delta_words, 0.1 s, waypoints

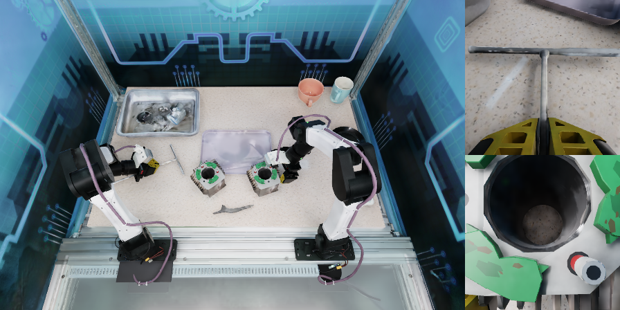R 161 894 447, -47 87 -17, -32 1 95, 72. L -317 931 494, 77 53 36, 44 -3 -90, 7. Camera 960, -1 86 50, 100 1 0

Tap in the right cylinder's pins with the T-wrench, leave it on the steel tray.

R up 1 away 1 tipaway 0 close 26 L right 7 up 39 near 12 tipaway 3 cw 1 tipright 2 close 7
